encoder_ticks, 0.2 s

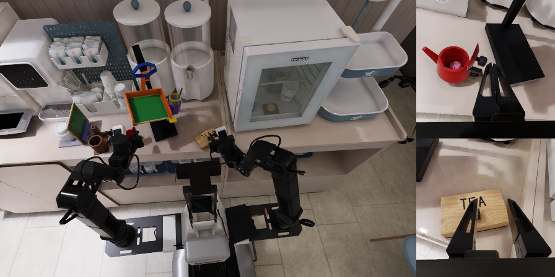R joints 44 114 -31 -62 -26 8, 362 -87 75, 91 26 -33, 29 -96 2, 36. L joints -13 95 -23 -49 6 -18, 376 261 110, 91 -9 -40, 1 -97 23, 0. Camera -162 -17 917, 51 -4 -86, -10 -100 -2
2546,3344,1698,1342,1749,2134,36,1902,3133,1781,1486,2122,1838,0

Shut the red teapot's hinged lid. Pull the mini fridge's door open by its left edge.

2568,3333,1661,1388,1626,2166,78,1902,3133,1781,1486,2122,1838,0
